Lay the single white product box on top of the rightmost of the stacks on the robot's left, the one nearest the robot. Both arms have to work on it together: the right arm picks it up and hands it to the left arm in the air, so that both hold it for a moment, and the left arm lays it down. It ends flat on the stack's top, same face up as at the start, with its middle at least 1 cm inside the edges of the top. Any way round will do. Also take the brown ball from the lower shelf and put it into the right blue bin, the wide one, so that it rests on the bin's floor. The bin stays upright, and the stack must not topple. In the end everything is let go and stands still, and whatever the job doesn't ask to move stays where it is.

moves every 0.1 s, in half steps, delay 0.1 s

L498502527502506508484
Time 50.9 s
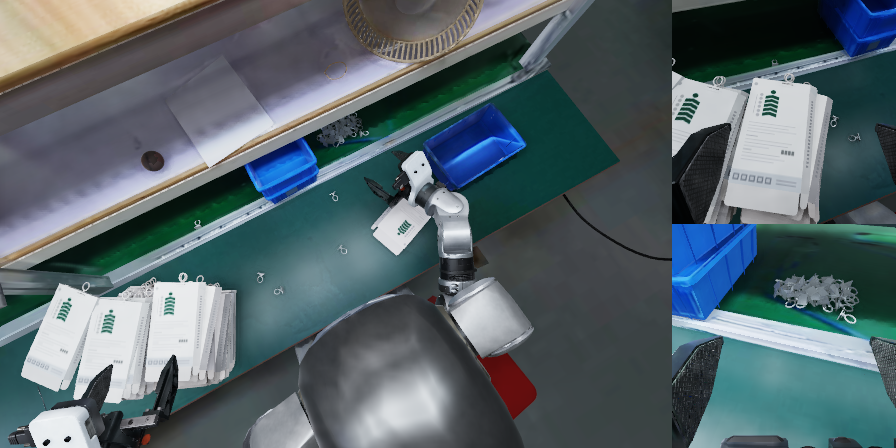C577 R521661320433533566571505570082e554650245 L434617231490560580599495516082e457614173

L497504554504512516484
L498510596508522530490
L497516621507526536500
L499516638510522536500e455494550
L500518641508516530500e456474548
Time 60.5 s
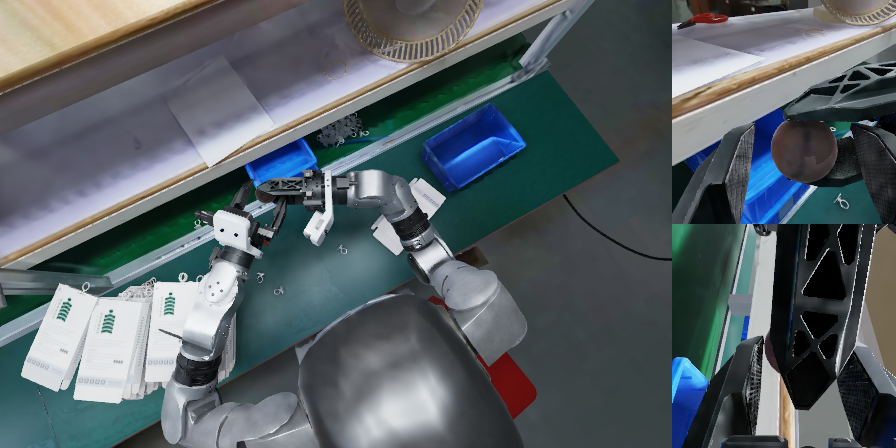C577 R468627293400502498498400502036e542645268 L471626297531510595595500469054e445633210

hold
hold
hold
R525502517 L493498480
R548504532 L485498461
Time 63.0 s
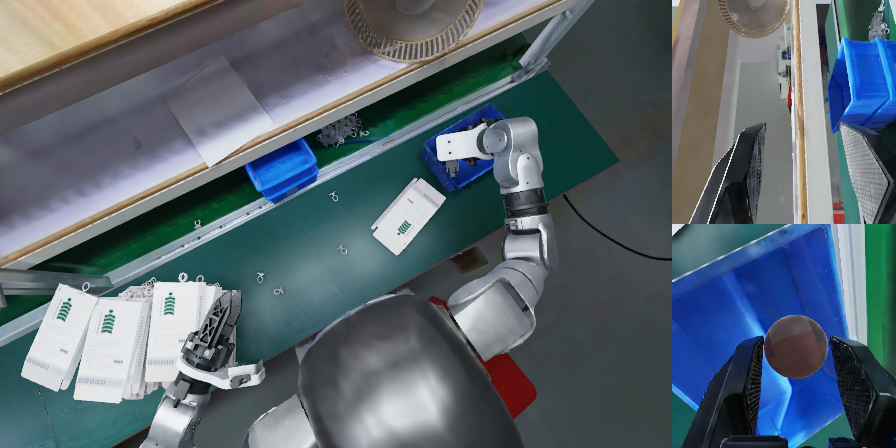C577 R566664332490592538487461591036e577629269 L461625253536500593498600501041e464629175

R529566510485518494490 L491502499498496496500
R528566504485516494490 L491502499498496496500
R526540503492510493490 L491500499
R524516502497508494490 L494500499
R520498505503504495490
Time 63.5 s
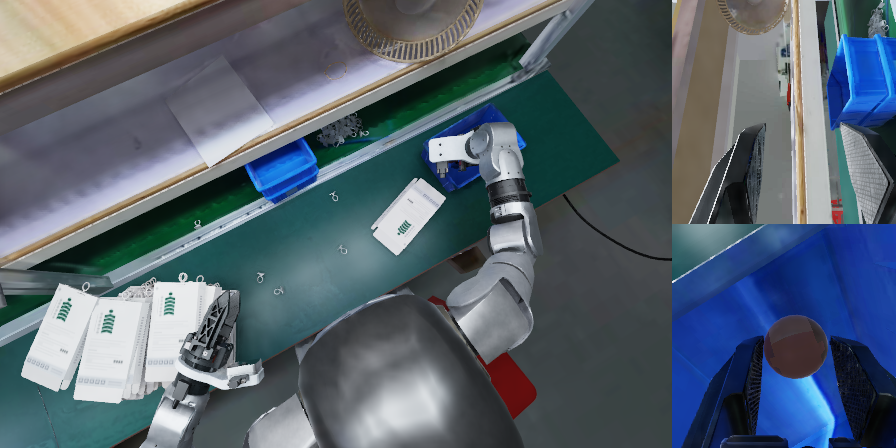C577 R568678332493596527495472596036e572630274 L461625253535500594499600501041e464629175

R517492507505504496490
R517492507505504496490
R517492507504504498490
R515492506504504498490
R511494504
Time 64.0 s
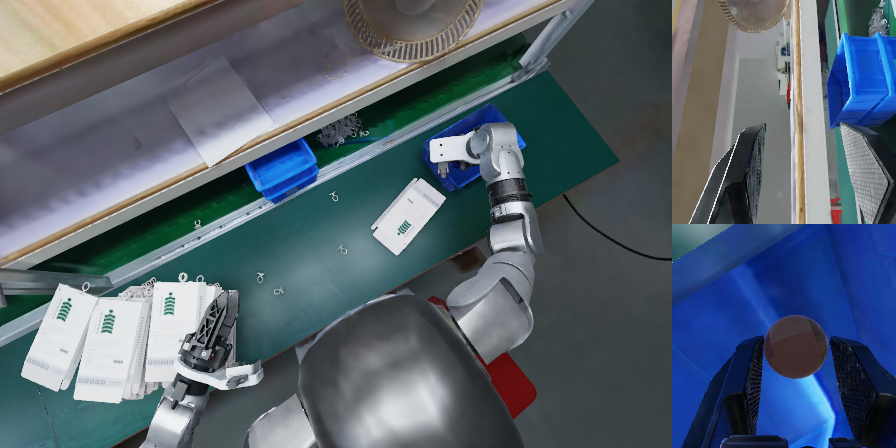C577 R569678333495596528495472596036e572630274 L460625253534500594500600500041e464629175

R507496504
R503496502
hold
hold
hold
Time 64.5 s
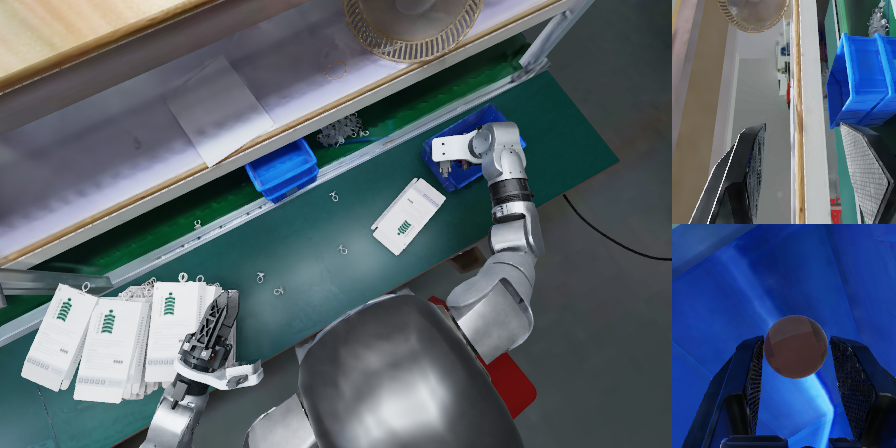C577 R570677333496596529496471595036e572630274 L460625253534500594500600500041e464628175

hold
hold
R500500500500500500514
R500500500500500500512
R500500500500500500509
hold
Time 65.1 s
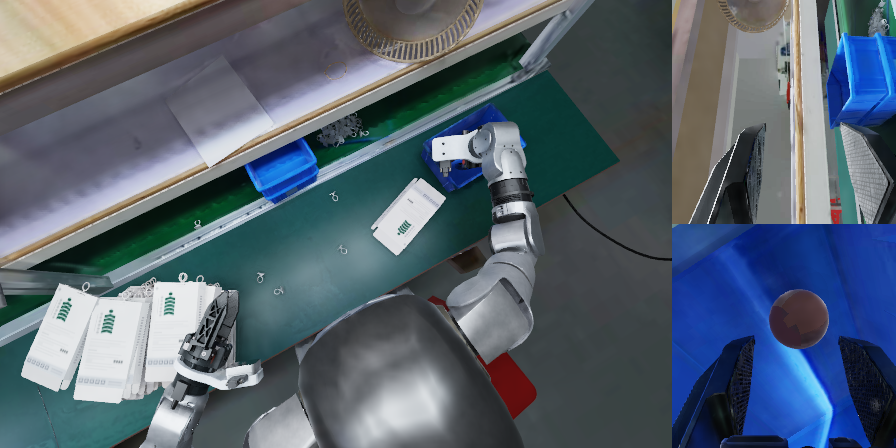C577 R570677333496595529495470595046e572630274 L460625253534500594500600500041e464628175

hold
hold
R497472498504494500500
R494440499511488502500
R467406497520474505493
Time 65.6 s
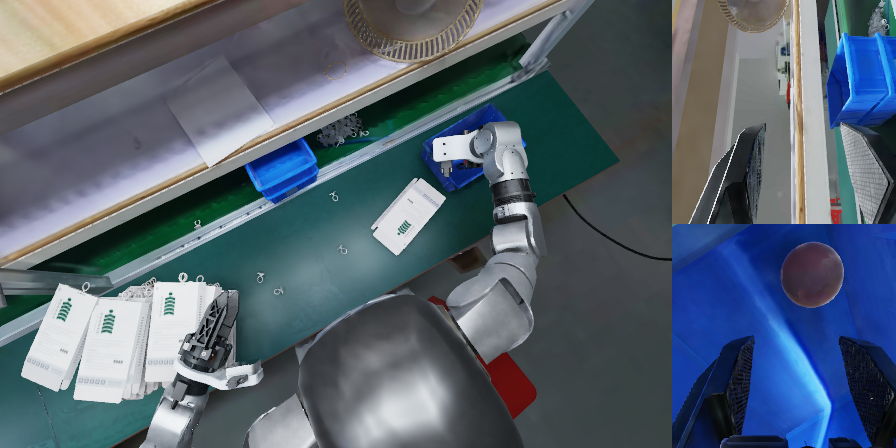C577 R571675333496595530493470595047e573629273 L460625253534500594500600500041e464628175

R440390495527464509493
R395422481526450508495
R366462469522442506500e507506483
R362522467516450505500e493520489
R369564466510458503500
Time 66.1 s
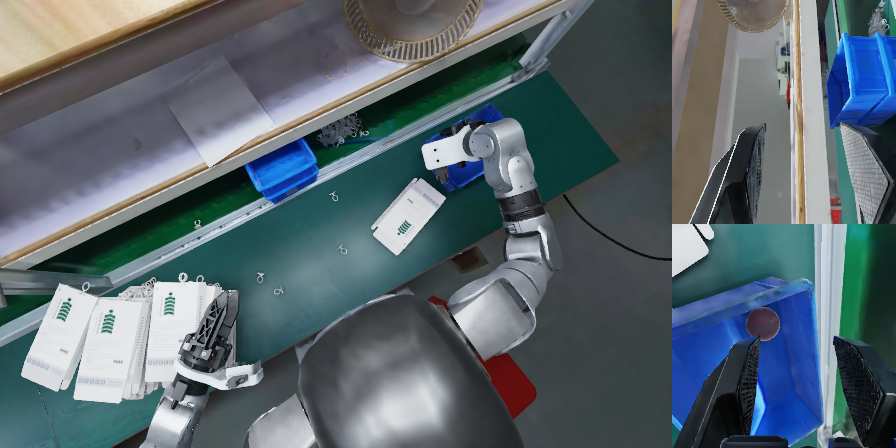C577 R554660330482589542466454582040e577629268 L460625253534500594500600500041e464628175

R405574480505476503500
R434572487502484501500
R470544496500494500500
R487522499
R493506500
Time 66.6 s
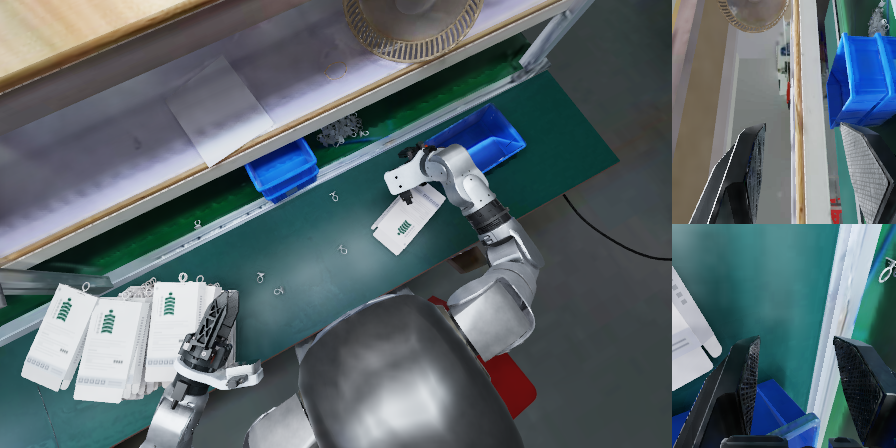C577 R538672326474588541455452575040e573634267 L460625253534500594500600500041e464628175

R493502500
R495500501
R495500501
R496500500
hold
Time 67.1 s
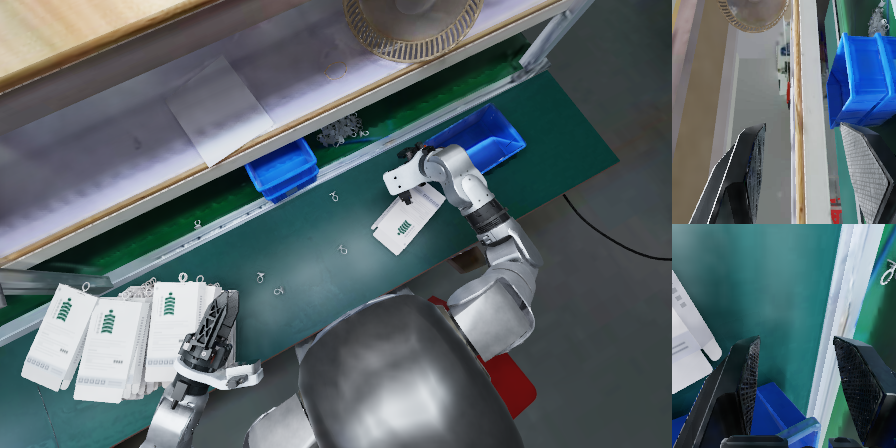C577 R537673326474588541455452575040e573635267 L460625253534500594500600500041e464628175

hold
hold
R501524498
R504550498
R506556497
R507546495
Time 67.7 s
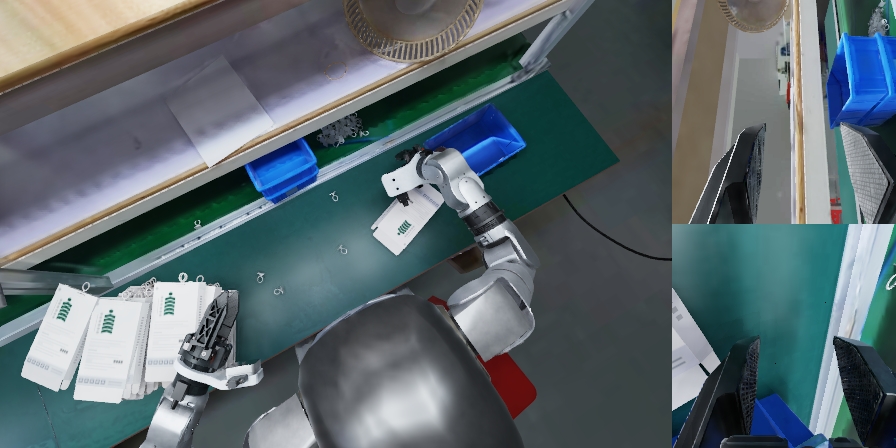C577 R537677326473587542456450575040e572636267 L460625253534500594500600500041e464628175

R505528496
R502520497
R502512497
R503512495
R504512493
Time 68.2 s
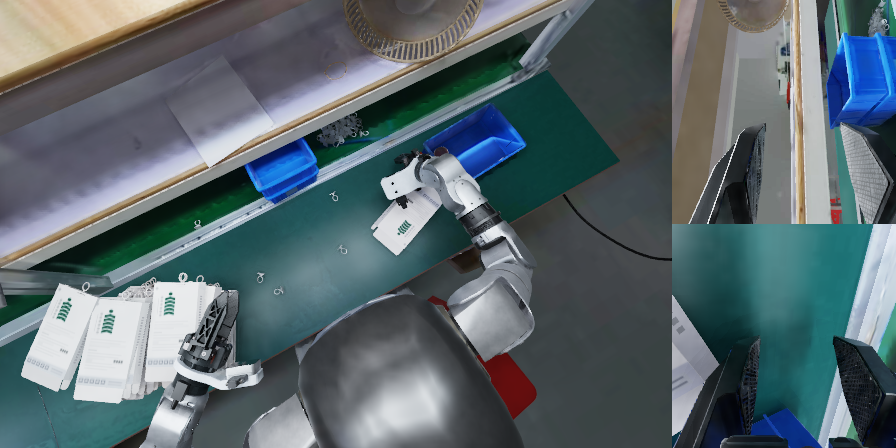C577 R537681327473586542455450574040e571636266 L460625253534500594500600500041e464628175

R505512491
R503512490
R503510490
R505512491
R503512490
R505504487
R508496486
R515498474
R520500470498498499500
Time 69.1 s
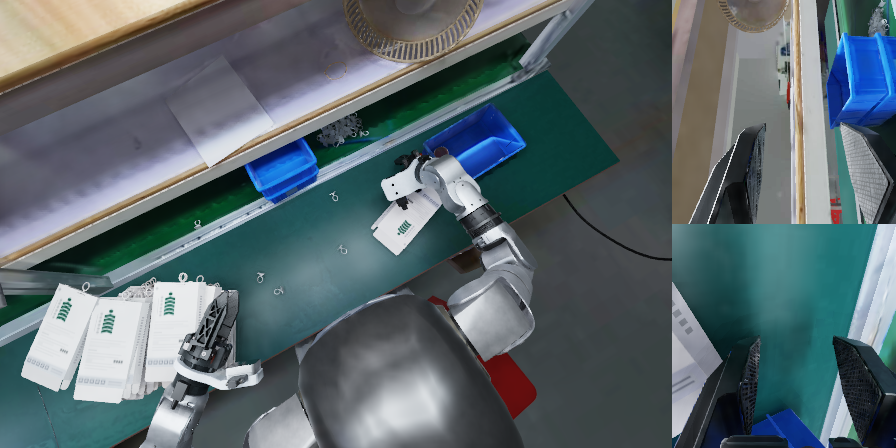C577 R538681325473587542454450574040e572636265 L460625253534500594500600500041e464628175

R525500461500496500500
R528502452498492499500
R532502445498490499500
R533502443498488499500
R535504439497488498500
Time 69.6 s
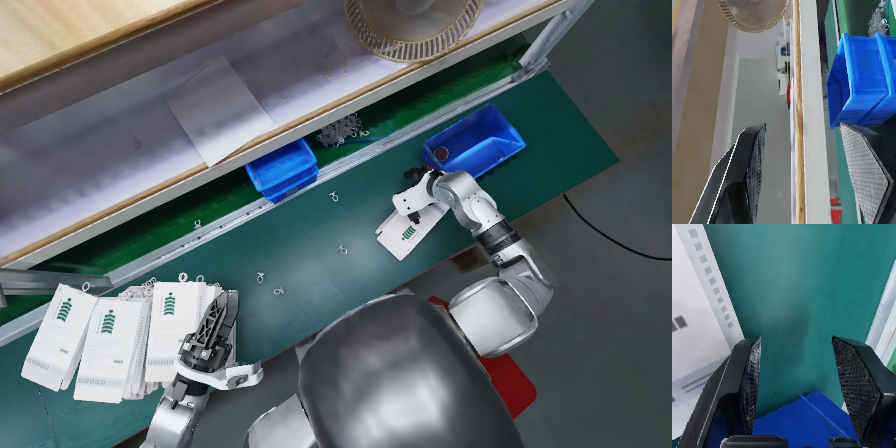C577 R543680317471586543452448571039e578634258 L460625253534500594500600500041e464628175

R534506437495490497500
R534506437492490498500
R535506435492490498500
R538506434492490498500
R538506434493492496500
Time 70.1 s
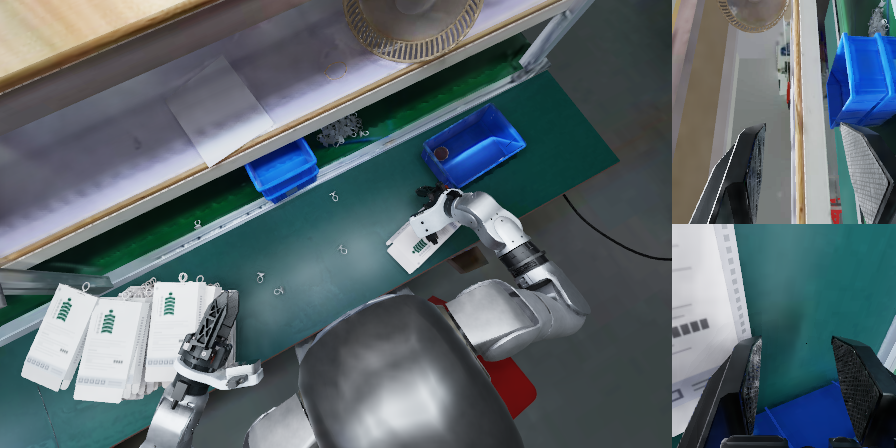C577 R549679306467585541446447566038e585629248 L460625253534500594500600500041e464628175

R536508438493496496500
R532508445493498496500
R525508457495500497500
R521508464495500497500
R517508475495500497500
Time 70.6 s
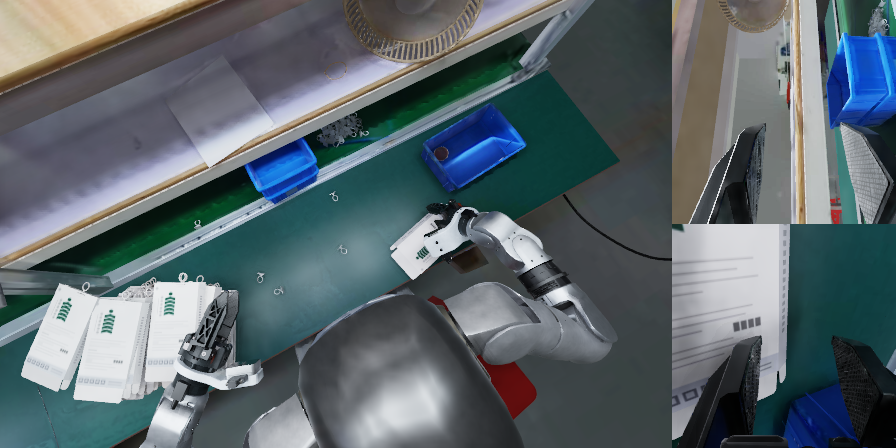C577 R554679297466585540445447565038e587624239 L460625253534500594500600500041e464628175

R514508480493500496500
R511508485493500496500
R511508485493500496500
R511508485493502496500
R511508485493502496500
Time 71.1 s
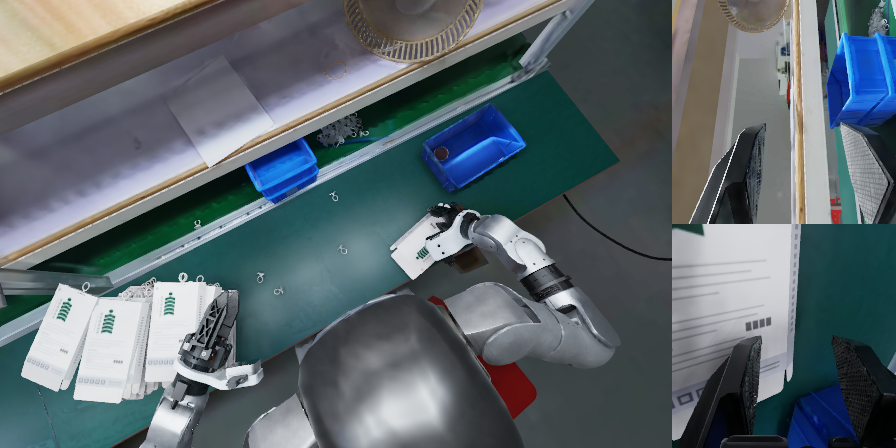C577 R555679296466585540444447564038e588623238 L460625253534500594500600500041e464628175

R511508488493502496500
R509508492495502497500
R508508491
R508506491
R507506492
R502496497
R498486503
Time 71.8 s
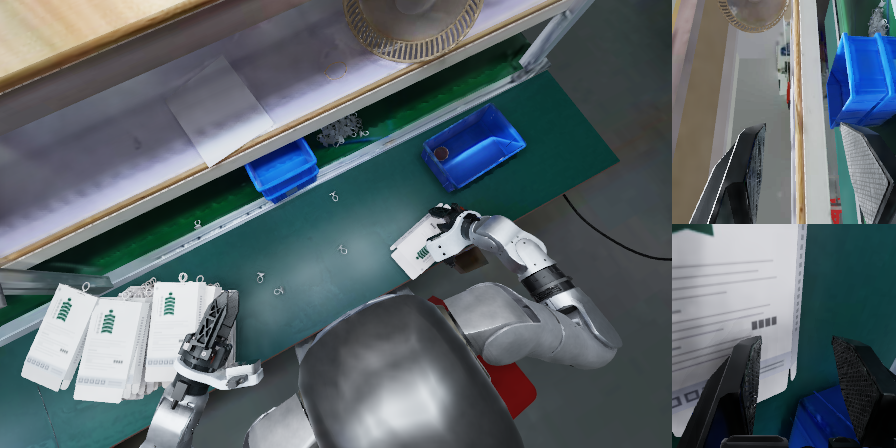C577 R555679295466586539444449565038e588623240 L460625253534500594500600500041e464628175

R494476518491504492500
R488466537487508490500
R477472568482516487500
R474488582475522483500
R480518567477522484500
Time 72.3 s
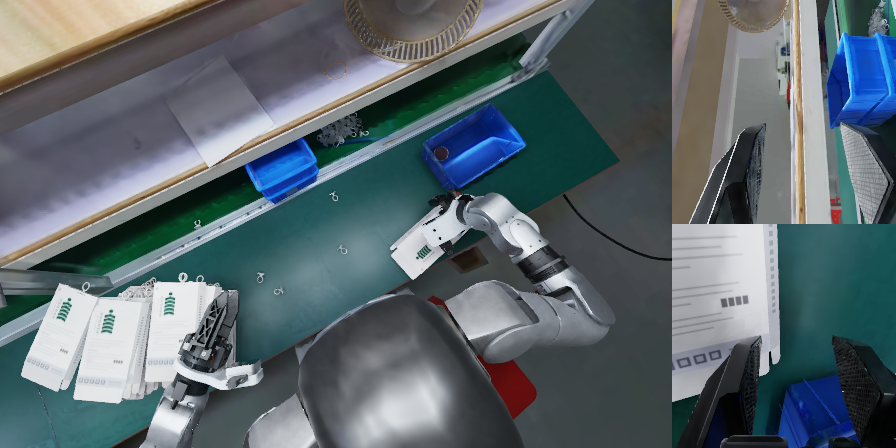C577 R554675302477593529443463573039e587624247 L460625253534500594500600500041e464628175

R492542542479518488500
R500544516488510493500
R496528514
R496514511
R491506516508500502500
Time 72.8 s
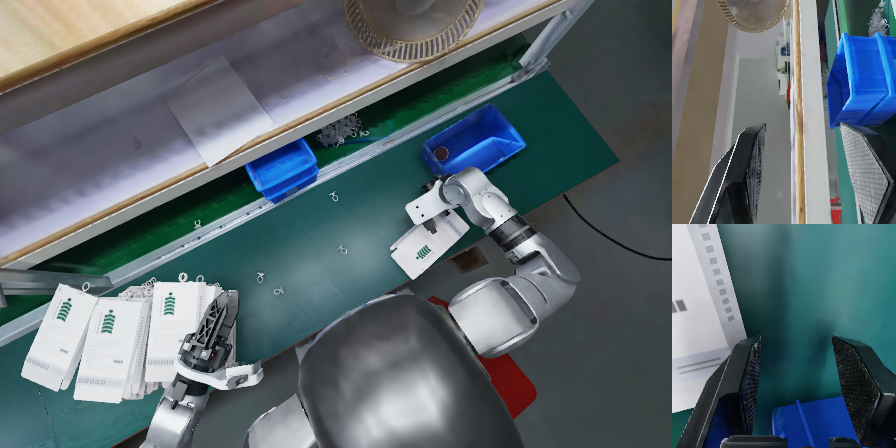C577 R553682307487598518448478582039e582629260 L460625253534500594500600500041e464628175

R490504513507500504500
R491504511507500504500
R492502509505502503500
R491502511505502503500
R491502511505502503500
R491502511506502506500
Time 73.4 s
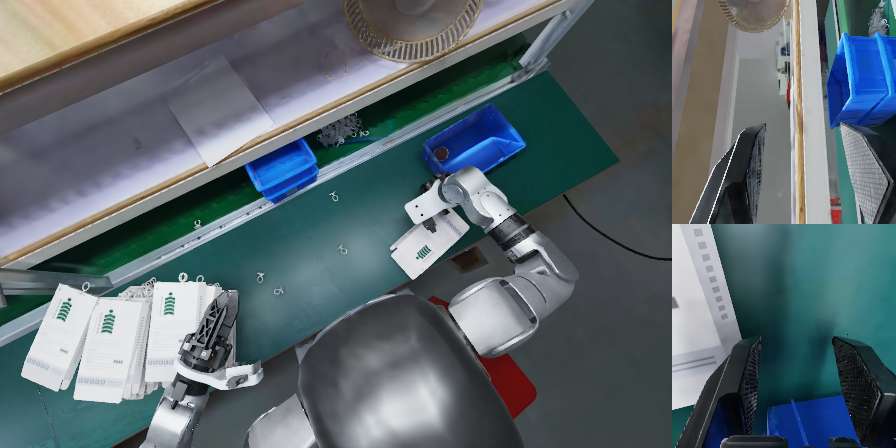C577 R553682308487598518447478582039e582629260 L460625253534500594500600500041e464628175

R492502509506502506500
R492502509506502506500
R491502511506502506500
R494498506506502506500
R498494499506502506500
R501494494504502505500
R507498488
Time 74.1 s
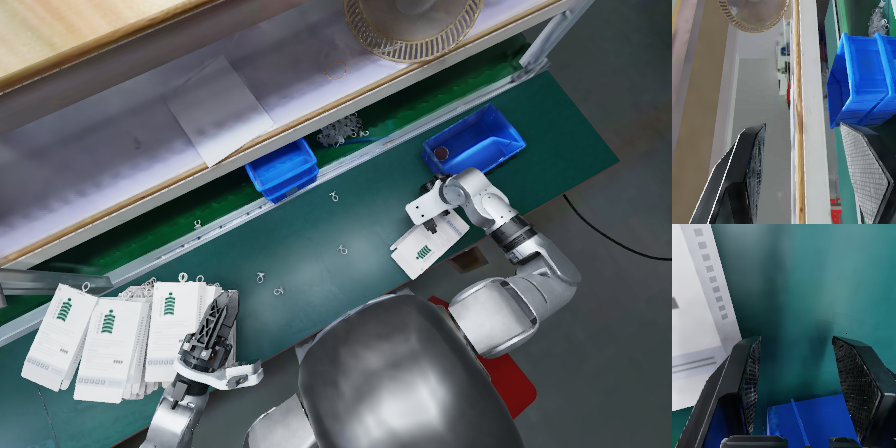C577 R553682308486597520447476581039e582629259 L460625253534500594500600500041e464628175

R510498487
R512498484
R514498480
R515500478
R513500477
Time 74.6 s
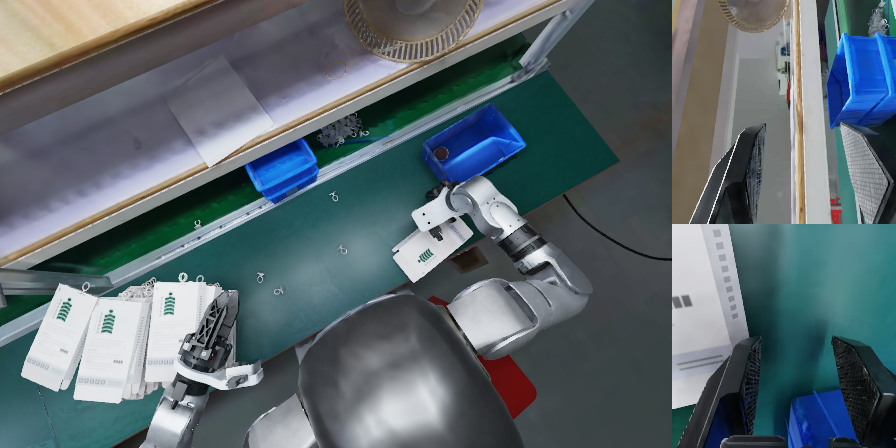C577 R556682304486597521448474581038e585627255 L460625253534500594500600500041e464628175

R512500479
R512500479
R511500481
R510502483
R508502486
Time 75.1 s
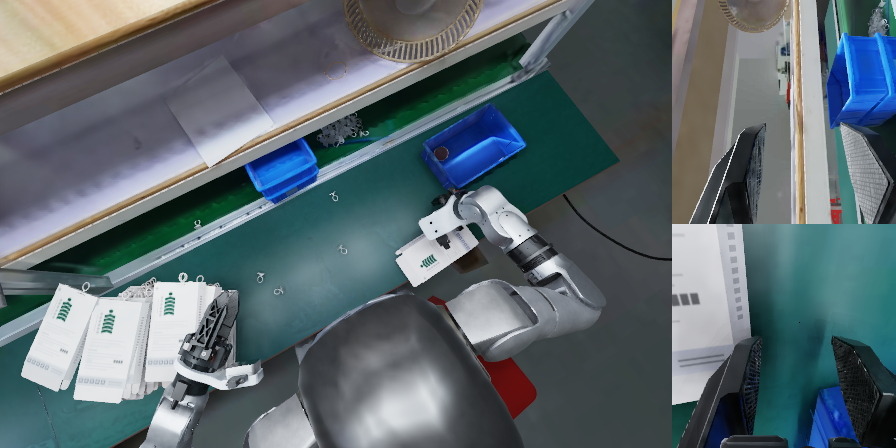C577 R560682299486597522448474581038e587625251 L460625253534500594500600500041e464628175

R503500490
R501502494
hold
hold
hold
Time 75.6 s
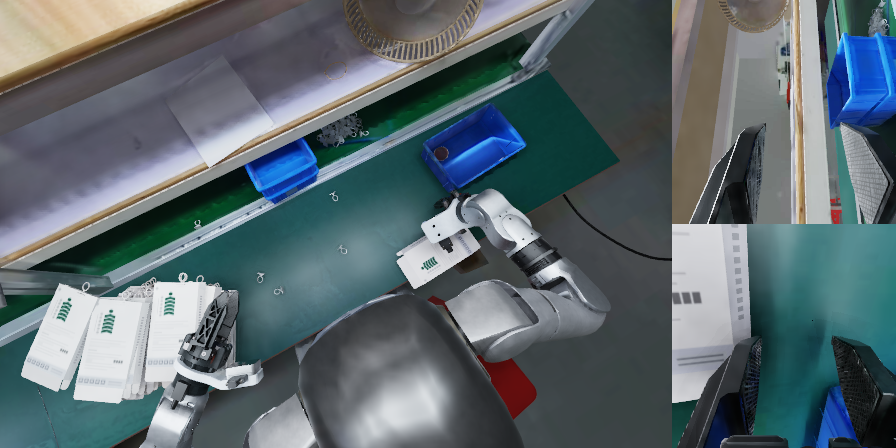C577 R560682298486597521448475581038e587624249 L460625253534500594500600500041e464628175

R501502494
R503502490
R507502488
R508502486
R507502488
R504502493
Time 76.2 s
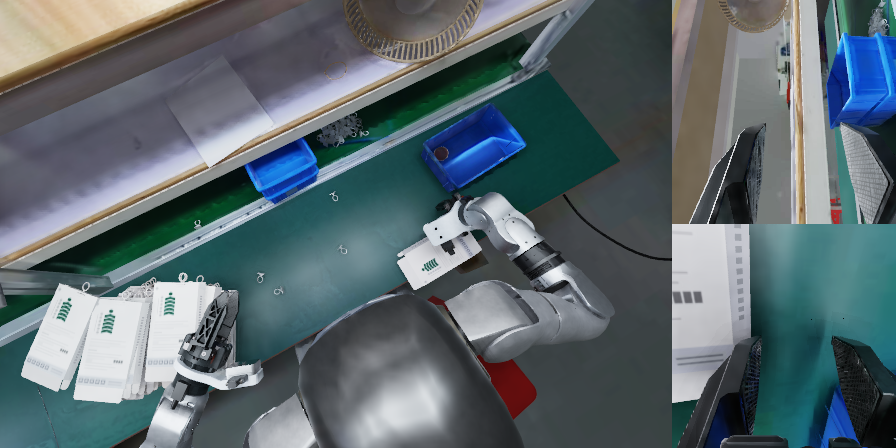C577 R561682297486596522448474581038e588624248 L460625253534500594500600500041e464628175

R499494497
R498486499
R498464499
R492442509507498504500
R493442475527492518500
